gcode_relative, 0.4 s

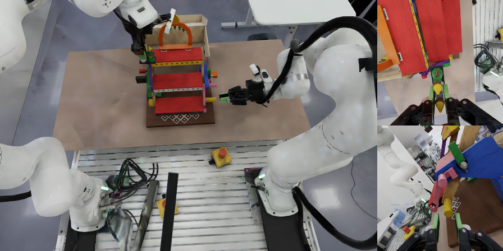R 316 -194 120, -4 99 -14, 87 -4 -50, 32. L 379 106 346, 0 1 -100, -100 8 0, 16. Camera -193 -21 939, 43 -2 -90, -7 -100 -1

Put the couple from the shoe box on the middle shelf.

T1 G91 G1 X0.0 Y0.0 Z0.0 A0.0 B0.0 C0.0 S31.5
T2 G91 G1 X-23.4 Y-31.0 Z-29.6 A-0.1 B0.2 C2.1 S0.0
